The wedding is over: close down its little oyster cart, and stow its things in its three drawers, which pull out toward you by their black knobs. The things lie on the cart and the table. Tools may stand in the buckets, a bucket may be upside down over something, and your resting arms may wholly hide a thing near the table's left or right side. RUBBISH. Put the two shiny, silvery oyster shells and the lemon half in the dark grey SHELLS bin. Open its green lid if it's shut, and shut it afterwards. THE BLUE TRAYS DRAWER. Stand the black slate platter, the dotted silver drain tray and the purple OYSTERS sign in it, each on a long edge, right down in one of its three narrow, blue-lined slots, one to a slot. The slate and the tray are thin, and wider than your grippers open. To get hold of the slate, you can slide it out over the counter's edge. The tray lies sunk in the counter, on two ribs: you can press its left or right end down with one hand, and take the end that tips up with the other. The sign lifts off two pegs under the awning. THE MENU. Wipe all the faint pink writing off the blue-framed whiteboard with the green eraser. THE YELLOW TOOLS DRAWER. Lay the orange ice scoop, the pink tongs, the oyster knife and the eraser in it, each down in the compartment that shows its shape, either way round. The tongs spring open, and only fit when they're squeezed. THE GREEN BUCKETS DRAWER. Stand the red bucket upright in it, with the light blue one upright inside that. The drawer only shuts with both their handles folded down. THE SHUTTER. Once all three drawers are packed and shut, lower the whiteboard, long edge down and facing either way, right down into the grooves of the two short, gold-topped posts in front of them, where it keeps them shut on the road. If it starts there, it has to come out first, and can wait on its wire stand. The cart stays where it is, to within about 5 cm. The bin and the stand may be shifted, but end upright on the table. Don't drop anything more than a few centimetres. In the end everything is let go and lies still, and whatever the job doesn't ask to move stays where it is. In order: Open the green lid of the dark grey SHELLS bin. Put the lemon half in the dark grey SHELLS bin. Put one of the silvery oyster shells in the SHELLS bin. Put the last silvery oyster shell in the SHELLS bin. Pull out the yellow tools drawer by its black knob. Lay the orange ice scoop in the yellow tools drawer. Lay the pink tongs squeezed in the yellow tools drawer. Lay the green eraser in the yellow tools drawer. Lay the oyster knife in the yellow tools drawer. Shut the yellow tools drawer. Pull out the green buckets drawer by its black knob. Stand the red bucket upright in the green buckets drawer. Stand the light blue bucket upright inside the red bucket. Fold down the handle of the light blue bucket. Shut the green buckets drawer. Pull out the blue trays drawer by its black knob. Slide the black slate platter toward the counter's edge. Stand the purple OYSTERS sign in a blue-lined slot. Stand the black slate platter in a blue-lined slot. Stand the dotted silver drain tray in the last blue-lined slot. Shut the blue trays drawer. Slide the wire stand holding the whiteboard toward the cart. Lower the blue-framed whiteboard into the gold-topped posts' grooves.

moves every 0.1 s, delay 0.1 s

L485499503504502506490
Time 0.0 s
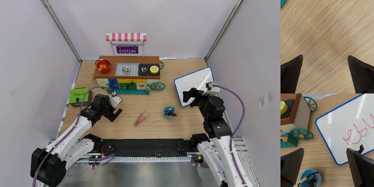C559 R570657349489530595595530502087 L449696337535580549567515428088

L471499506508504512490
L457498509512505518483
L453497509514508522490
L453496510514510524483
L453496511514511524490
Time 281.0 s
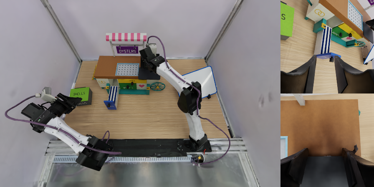C559 R512668411503566575600503494069 L410652337525530592575433502034

R499503494497497499500
R499503495497497499500
R499503495497497499500
R499503495497497499500
R499503495497497499500
R499503495497497499500
R499503495497497499500
R498503495497497499500
R499503496497497499500
R499503496497497499500
R498503496497497499500
R497500497497498499500
R496497499497497499500
R496490499500497499500
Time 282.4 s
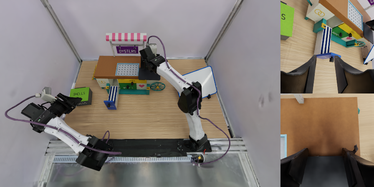C559 R513668410503567574600503494069 L410652337525530592575433502034

R494483503505497499500
R493477507510497499500
R493470507513496500500
R494471507512496499500
R494471507511497500500
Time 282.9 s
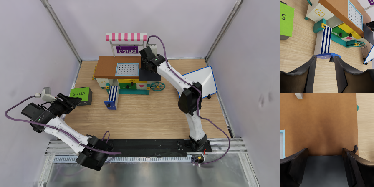C559 R513668408503568573600501495069 L410652337525530592575433502034

R493472508510497500500
R493472509510498501500
R493472509510498501500
R493472509510498502500
R494473509510498502500
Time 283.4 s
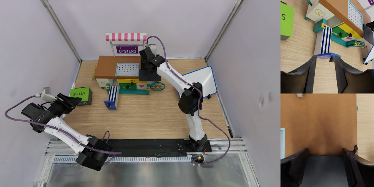C559 R513668408504568574600499496069 L410652337525530592575433502034

R494474509509499504500
R494475509509500505500
R494475509508501506500
R495476509508501506500
R497477509507502506500
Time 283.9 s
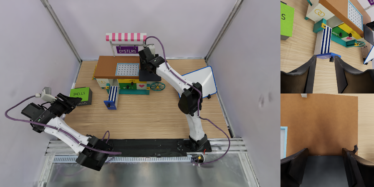C559 R512667408503566575600496499069 L410652337525530592575433502034

R499481508506502505500
R500486506504502504500
R502494503502502502500
R502501501
R502504500
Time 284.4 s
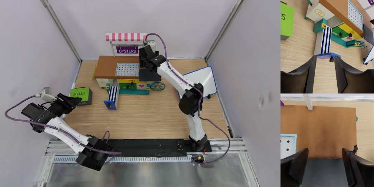C559 R511660410500561579600501499069 L410652337525530592575433502034

R502505500
R501505500
R500505499
R500505499
R501505499
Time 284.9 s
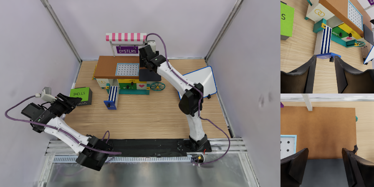C559 R511660410501561579600502498069 L410652337525530592575433502034

R501505499
R500505499
R500505499
R495501502501501507500
R489498505502503515500
R484495507504504523505
R480491508505504528505
R480488508506504531505
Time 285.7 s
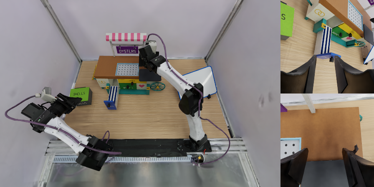C559 R508661411497560580599512494072 L410652337525530592575433502034

R479483509507504532500
R479480509508504533500
R478478508508503533500
R478479508508503534505
R479479508508503534505
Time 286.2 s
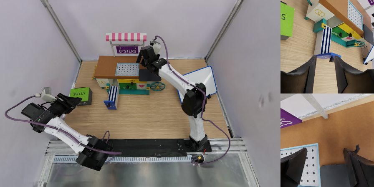C559 R501657414484550585587547488076 L410652337525530592575433502034

R480479508508503534505
R480479508508503534500
R480478508509502534500
R480477508509502534500
R480477507509502533505
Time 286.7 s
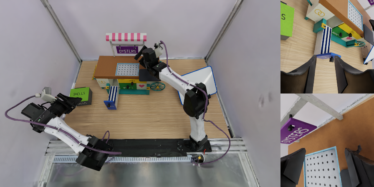C559 R496654417476538589567573487080 L410652337525530592575433502034

R480475507510502533505
R479477506510502533505
R478480506509502533500
R478485506509502532500
R476492506507501530500
